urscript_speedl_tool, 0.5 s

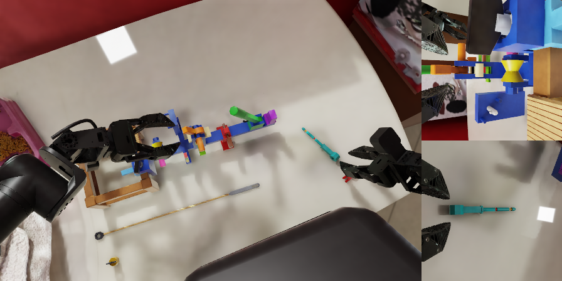R 394 886 166, -31 89 33, 71 -1 70, 36. L -85 743 203, 82 51 27, -31 0 95, 47. Camera 942, 0 97 24, 100 0 0

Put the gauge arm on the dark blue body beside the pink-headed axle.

speedl(in_tool([-0.008, -0.001, 0.043, -0.02, 0.08, 0.01]), a=5) # right
rq_move(161) # right
speedl(in_tool([0.000, 0.000, 0.000, 0.00, 0.00, 0.00]), a=5) # left
rq_move(125) # left
